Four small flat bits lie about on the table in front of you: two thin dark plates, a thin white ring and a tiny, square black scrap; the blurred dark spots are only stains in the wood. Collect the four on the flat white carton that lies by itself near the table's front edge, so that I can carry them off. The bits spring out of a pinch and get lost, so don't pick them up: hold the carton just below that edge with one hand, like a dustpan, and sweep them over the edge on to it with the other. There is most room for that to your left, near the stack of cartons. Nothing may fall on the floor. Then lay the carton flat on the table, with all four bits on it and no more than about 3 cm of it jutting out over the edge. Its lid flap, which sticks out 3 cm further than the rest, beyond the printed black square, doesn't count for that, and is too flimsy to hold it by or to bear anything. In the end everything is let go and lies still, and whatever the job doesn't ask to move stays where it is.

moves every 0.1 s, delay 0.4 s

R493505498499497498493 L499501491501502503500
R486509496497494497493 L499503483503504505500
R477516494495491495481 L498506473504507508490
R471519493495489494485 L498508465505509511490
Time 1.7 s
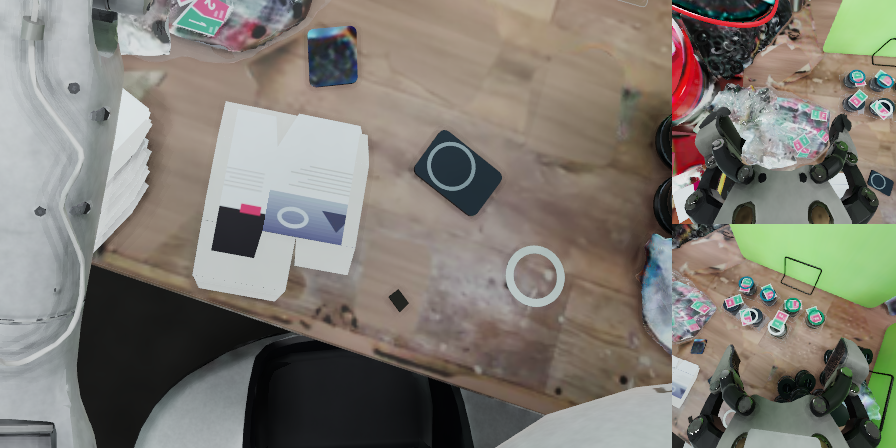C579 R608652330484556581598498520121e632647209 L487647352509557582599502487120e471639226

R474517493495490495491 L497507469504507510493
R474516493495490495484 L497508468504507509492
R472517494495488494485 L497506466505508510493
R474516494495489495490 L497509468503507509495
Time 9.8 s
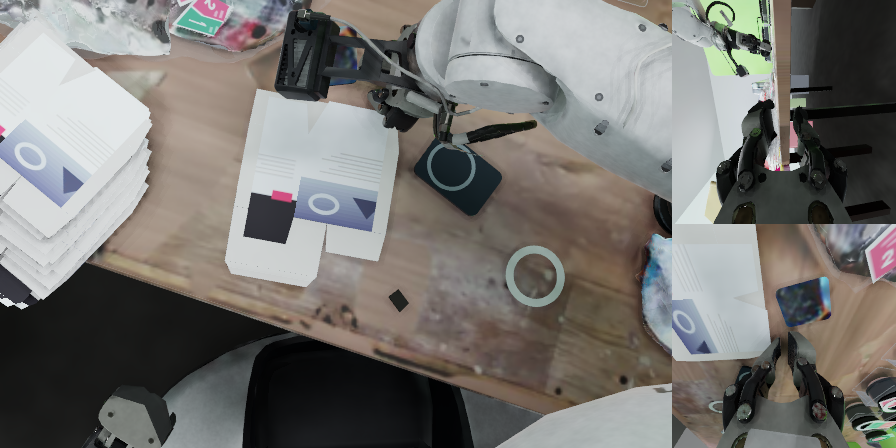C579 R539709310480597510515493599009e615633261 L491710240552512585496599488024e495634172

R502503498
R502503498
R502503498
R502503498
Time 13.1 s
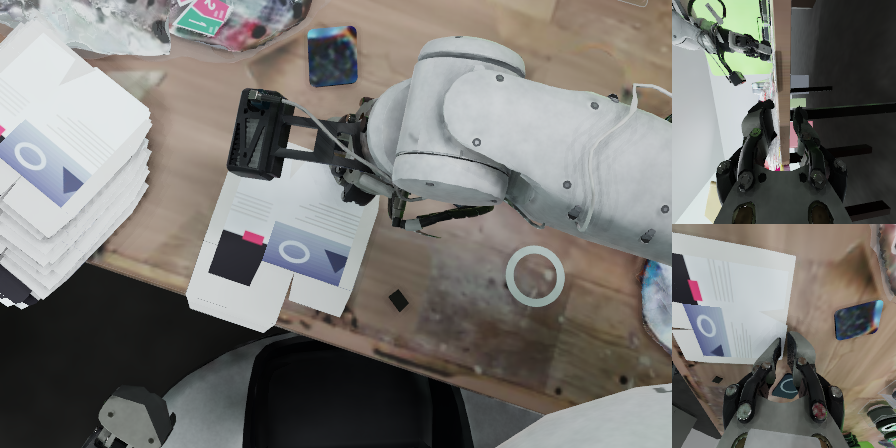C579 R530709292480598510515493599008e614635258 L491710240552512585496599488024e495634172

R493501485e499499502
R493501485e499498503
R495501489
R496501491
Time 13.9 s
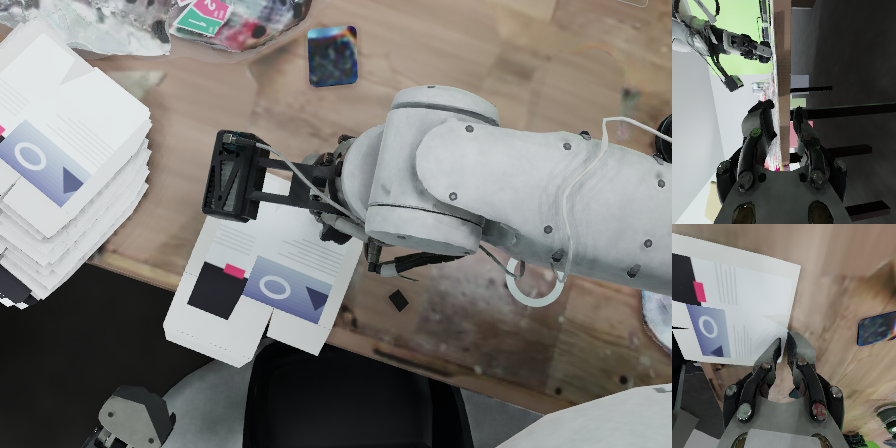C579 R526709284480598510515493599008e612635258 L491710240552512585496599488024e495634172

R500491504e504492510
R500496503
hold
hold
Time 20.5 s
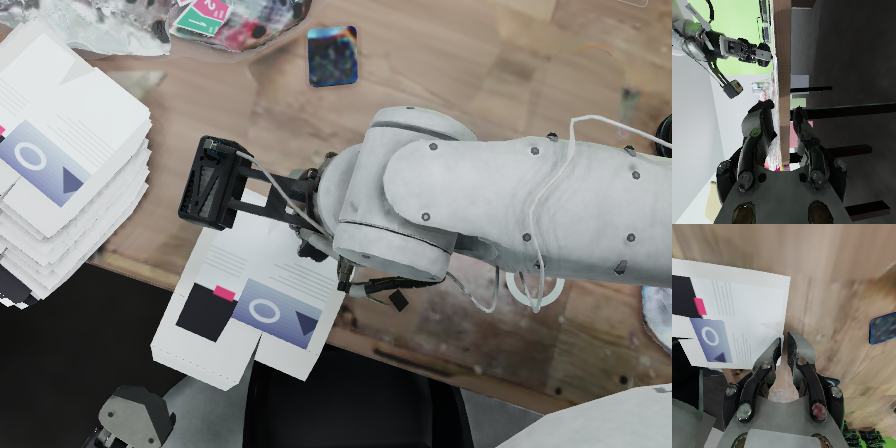C579 R523707281482598511524494597008e609630264 L491710240552512585496599488024e495634172

R499496505
R498496504
R498496504
R499497503
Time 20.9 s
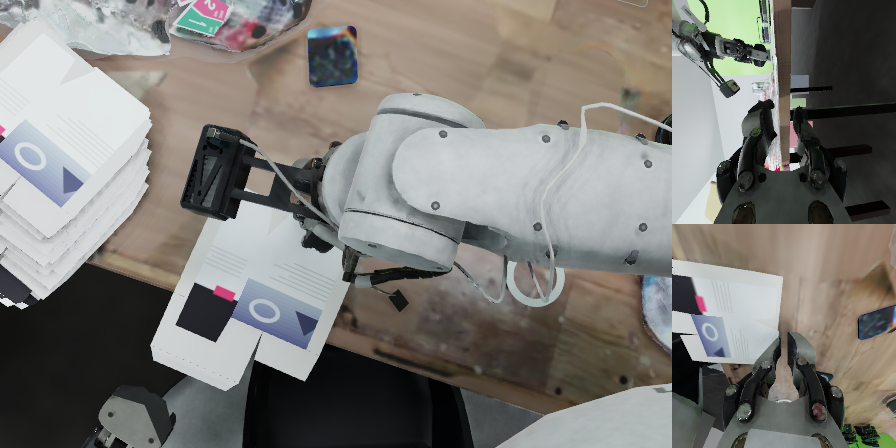C579 R523705282482598511524494597008e610629265 L491710240552512585496599488024e495634172

R499498502
hold
hold
hold
L504498504501502499500
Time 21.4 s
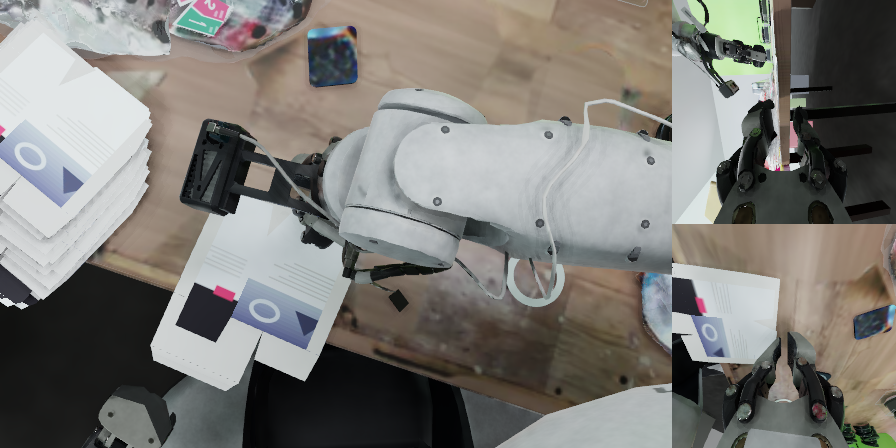C579 R522705283481598511524493597008e610629265 L491710240552512585496599488024e495634172

L508496507502504499500
L516495517503506499500
L520495522504506498500
L517495521503505498500e491502504
L514498517e490499499
L514501511
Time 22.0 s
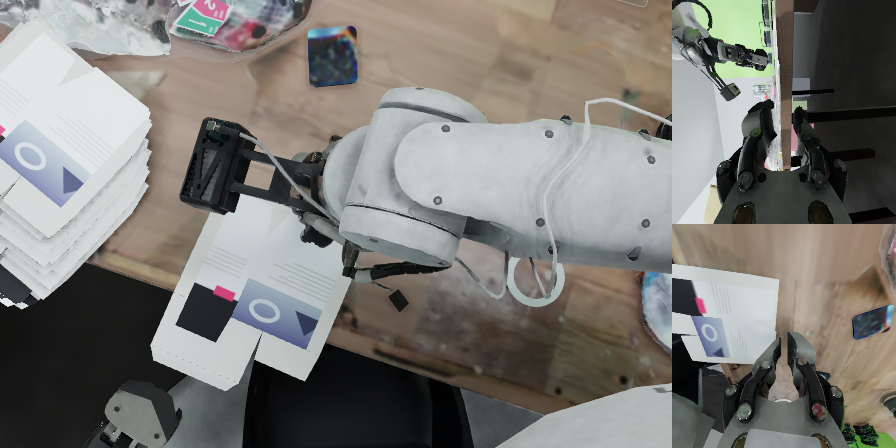C579 R522704283481598511525493597008e610629265 L494709242556510582496599490024e494635173

L513501510
L509500511
L507499510e491499498
L505499507e488498496
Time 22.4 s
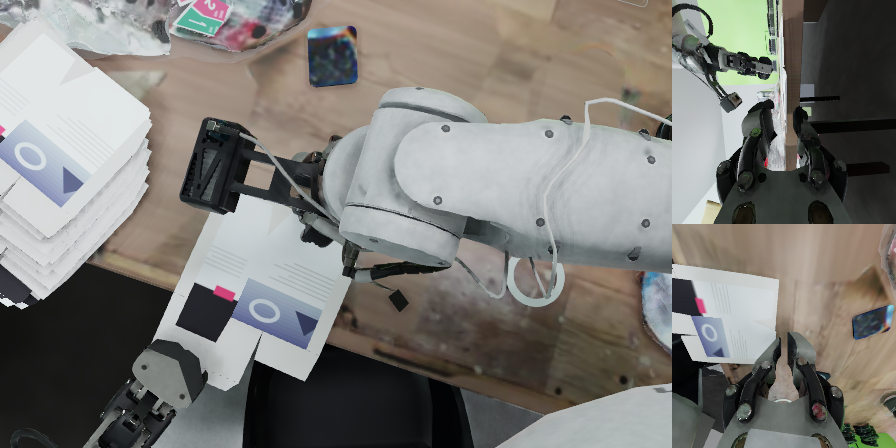C579 R522704283481598511525493597008e610629265 L500708250560507580497600493024e492636174

L507500502
L506500503
L506500506
L505500507
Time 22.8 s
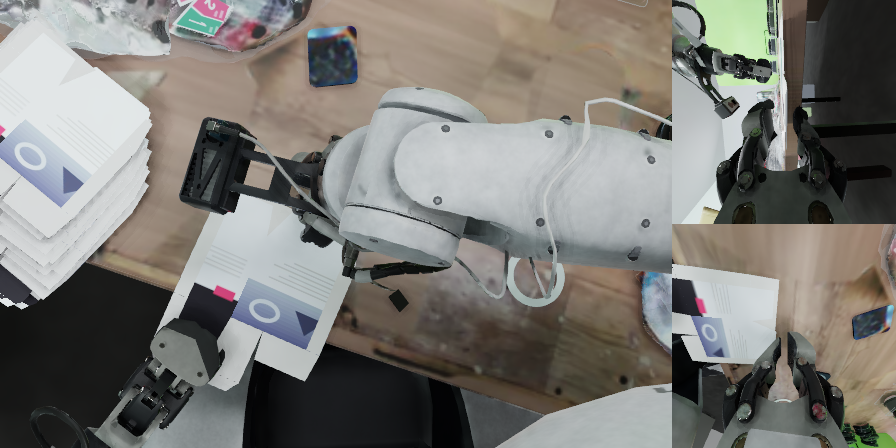C579 R522704283481598511524493597008e610629265 L502708254559507580498600493024e492636174

L503499504501500500476e496500500
L501499502501500500476e495499499
L501500499500500500488
L501501498
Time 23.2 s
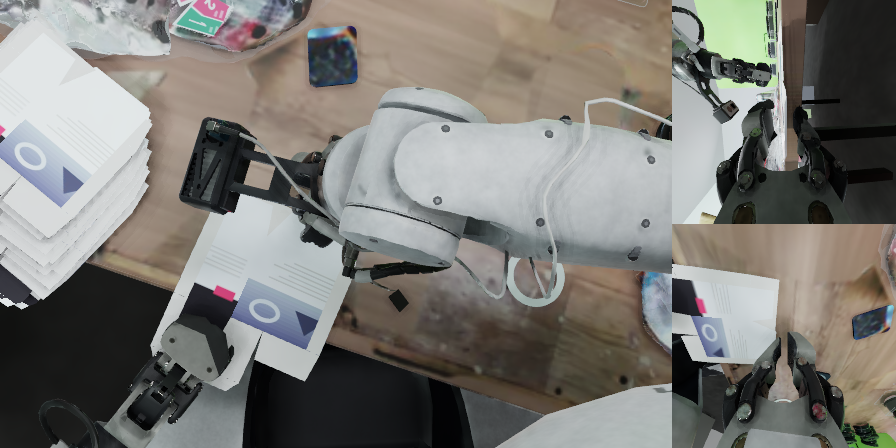C579 R522704283481598511524493597008e610629265 L504709255560507580498600493024e491636174

L501501498
hold
hold
hold
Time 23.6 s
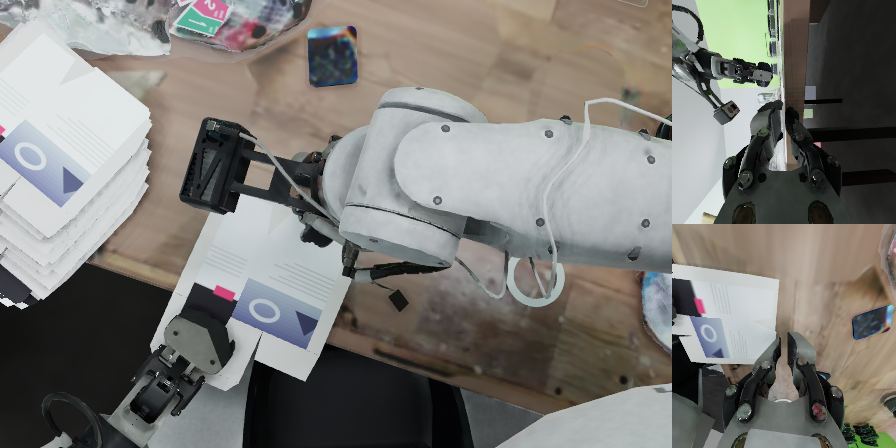C579 R522704283481598511525493597008e610629265 L504708256559506580497600494002e490636174

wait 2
L500497499
L500492498
L499490498
L498489499
L498492501
L498496502
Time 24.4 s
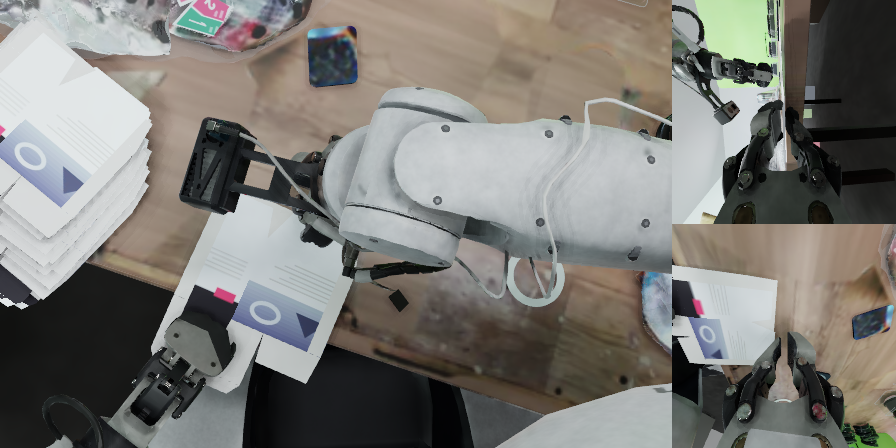C579 R522704283481598511525493597008e610629265 L505707255560507580498600493001e491635173

L498498503
L498498503
L498498503
L498498503
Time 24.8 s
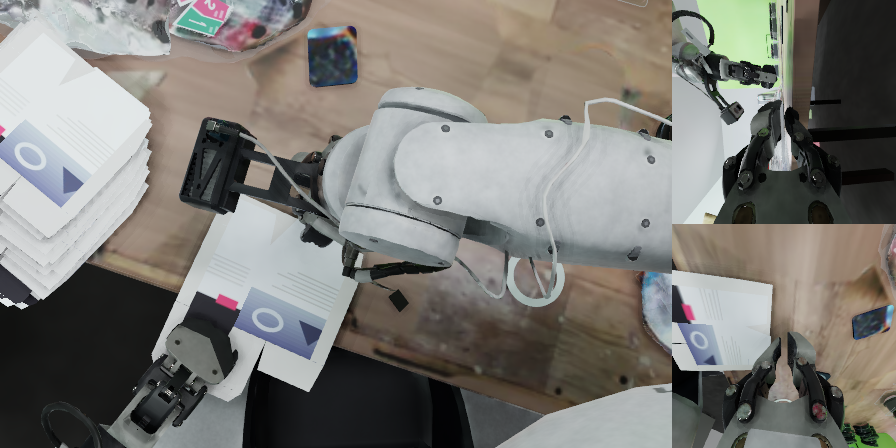C579 R522704283481598511525493597008e610629265 L505705254560507580498600493001e491633170

L498498503
L499498502
L500498502
L500499501
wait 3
